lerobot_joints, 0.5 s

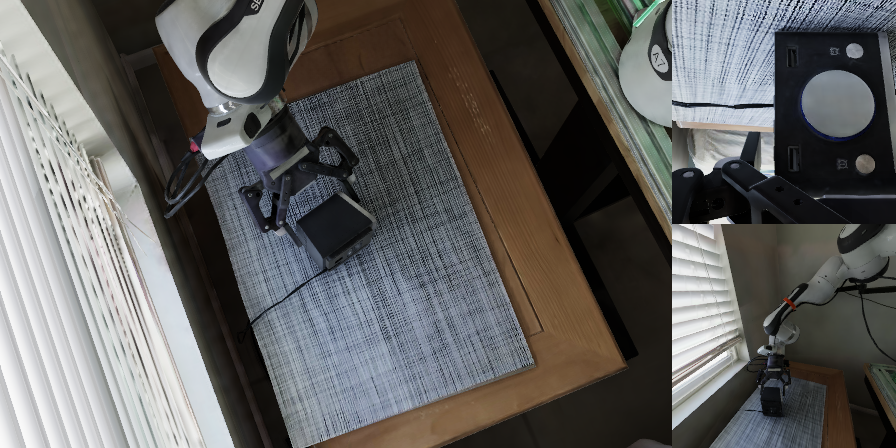R joints -66 63 44 -112 0 124 -131, 463 -20 72, -20 80 -57, -97 -24 1, 87. Camera 590 267 1369, -10 -21 -97, -91 41 1
{"j1.pos": -66.2, "j2.pos": 63.2, "j3.pos": 43.6, "j4.pos": -111.8, "j5.pos": 0.4, "j6.pos": 124.2, "j7.pos": -131.0, "grip.pos": 100}

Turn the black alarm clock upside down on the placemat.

{"j1.pos": -66.3, "j2.pos": 50.9, "j3.pos": 44.8, "j4.pos": -118.3, "j5.pos": -1.2, "j6.pos": 130.2, "j7.pos": -127.3, "grip.pos": 100}
